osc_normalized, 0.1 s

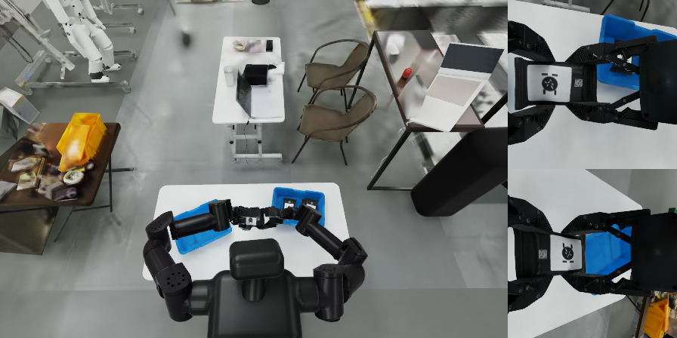R 441 -11 186, 13 74 -66, 98 1 20, 59. L 439 28 189, 20 -34 -92, -98 -1 -21, 68. Camera -114 -18 1574, 54 1 -84, -1 -100 -2

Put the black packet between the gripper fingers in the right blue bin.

[0.000, 0.000, 0.000, 0.000, 0.000, 0.000, 0.19, -0.002, -0.004, 0.001, -0.008, -0.003, -0.007, -0.40]
